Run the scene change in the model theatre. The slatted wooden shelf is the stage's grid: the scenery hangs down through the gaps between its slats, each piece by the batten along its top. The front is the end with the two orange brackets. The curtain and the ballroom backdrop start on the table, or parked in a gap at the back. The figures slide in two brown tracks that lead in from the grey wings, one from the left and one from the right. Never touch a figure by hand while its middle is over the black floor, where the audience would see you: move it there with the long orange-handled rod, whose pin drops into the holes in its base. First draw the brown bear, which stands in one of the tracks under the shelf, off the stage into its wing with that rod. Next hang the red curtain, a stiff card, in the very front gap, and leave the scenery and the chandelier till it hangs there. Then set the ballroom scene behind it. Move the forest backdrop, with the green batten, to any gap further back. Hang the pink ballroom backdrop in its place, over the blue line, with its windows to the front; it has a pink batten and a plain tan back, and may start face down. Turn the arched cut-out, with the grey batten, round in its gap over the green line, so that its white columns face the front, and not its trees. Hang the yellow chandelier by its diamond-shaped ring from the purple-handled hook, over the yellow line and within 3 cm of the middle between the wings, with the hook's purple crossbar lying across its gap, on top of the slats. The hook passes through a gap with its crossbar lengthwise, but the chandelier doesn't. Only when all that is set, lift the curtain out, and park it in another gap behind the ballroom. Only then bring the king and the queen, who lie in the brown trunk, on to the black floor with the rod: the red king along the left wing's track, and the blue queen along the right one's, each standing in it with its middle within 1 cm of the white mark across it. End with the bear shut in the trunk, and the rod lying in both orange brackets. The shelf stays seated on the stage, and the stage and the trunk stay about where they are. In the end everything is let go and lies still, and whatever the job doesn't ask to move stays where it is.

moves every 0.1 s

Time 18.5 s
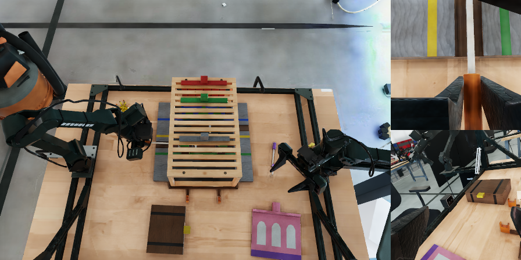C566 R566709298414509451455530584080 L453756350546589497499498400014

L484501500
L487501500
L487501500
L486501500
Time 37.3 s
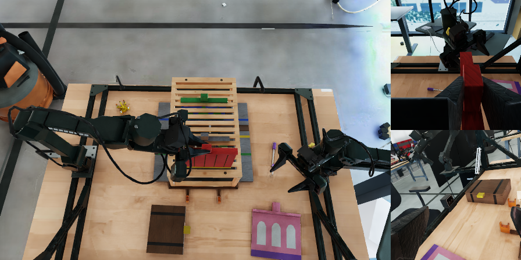C566 R566709298414509451455530584080 L511672313595530498498498400014

L501513501
L501516501
L501514501
L501514500
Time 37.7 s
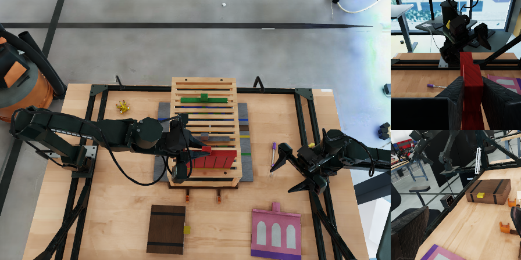C566 R566709298414509451455530584080 L512678313595530498498498400014

L500514500500500499490
L500514500
L500515500
L501514500
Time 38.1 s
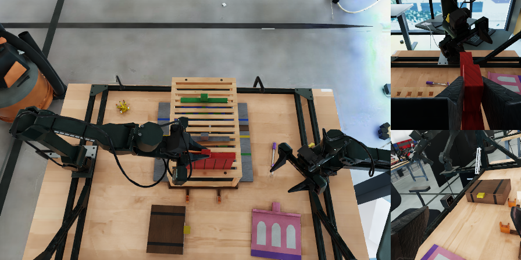C566 R566709298414509451455530584080 L512684314596529498498498400014

L501514500
L500515499
L500516500
L501511500
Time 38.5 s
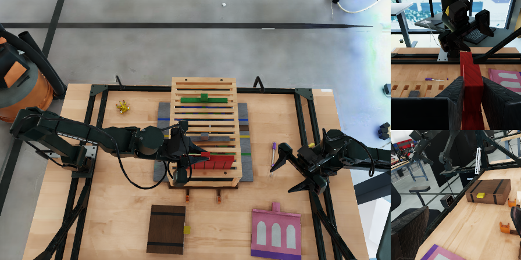C566 R566709298414509451455530584080 L511689314596529498498498400014

L501510500
L501512500
L500515500
L500516500
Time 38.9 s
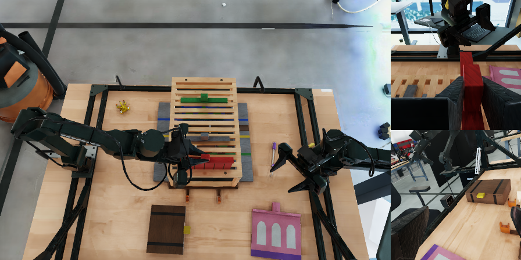C566 R566709298414509451455530584080 L511695314596529498498498400014

L501515500
L501515500
L500510500
L500508500
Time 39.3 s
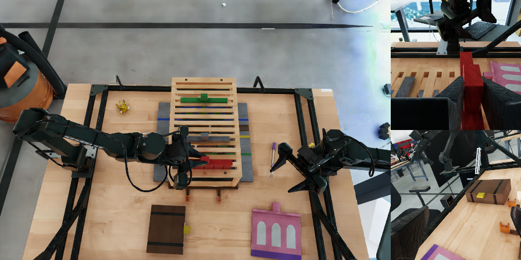C566 R566709298414509451455530584080 L511699314596529498498498400014

L501511499
L501512500
L500511500
L500509500
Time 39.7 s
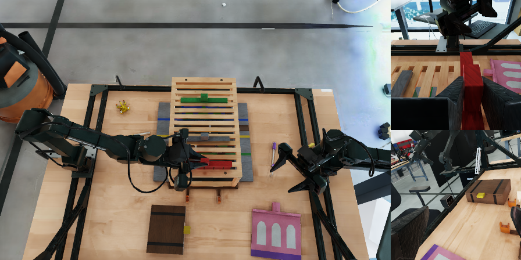C566 R566709298414509451455530584080 L511704313596529498498498400014

L500509500
L500508500
L501507501
L501506500
